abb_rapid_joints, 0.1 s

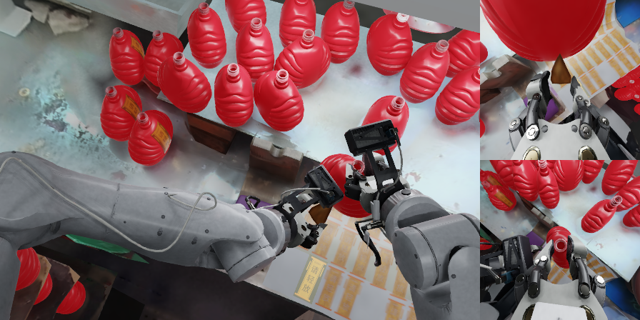R joints -43 -60 61 -104 -44 3 71, 547 -111 306, 63 44 -65, 58 -82 1, 24. L joints -2 -72 21 -94 -9 35 -16, 477 -73 181, 54 -45 -71, -64 -77 0, 36. Camera 197 -13 1037, 38 13 -92, 32 -95 0
T_ROB_R: MoveAbsJ [-42.9,-59.9,60.7,-104.1,-44.5,2.8,71.3], vmax, fine, tool0;
T_ROB_R: g_MoveTo 24.3;
T_ROB_L: MoveAbsJ [-2.0,-72.4,20.8,-93.9,-8.6,34.9,-15.8], vmax, fine, tool0;
T_ROB_L: g_MoveTo 35.5;

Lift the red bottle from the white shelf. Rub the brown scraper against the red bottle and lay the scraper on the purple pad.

T_ROB_R: MoveAbsJ [-42.9,-59.9,60.6,-104.2,-44.4,2.8,71.3], vmax, fine, tool0;
T_ROB_R: g_MoveTo 0.0;
T_ROB_L: MoveAbsJ [-2.0,-71.2,21.1,-95.8,-8.2,35.4,-15.2], vmax, fine, tool0;
T_ROB_L: g_MoveTo 0.0;
